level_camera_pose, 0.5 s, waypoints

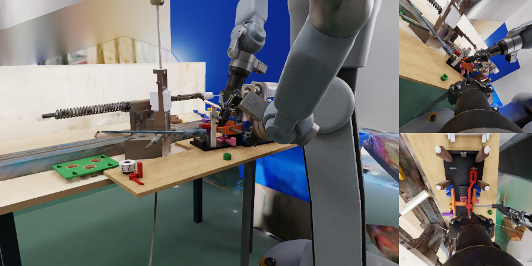R 69 224 979, -32 93 -18, 49 0 -87, 9. L 143 228 888, -12 35 93, 62 -71 34, 15. Camera 307, 0 25 97, 100 0 0
R517556495468593482549500413009 L536557472488535593562429534015

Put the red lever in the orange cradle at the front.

R517556495467593481549499413024 L536557472488535593562429534000
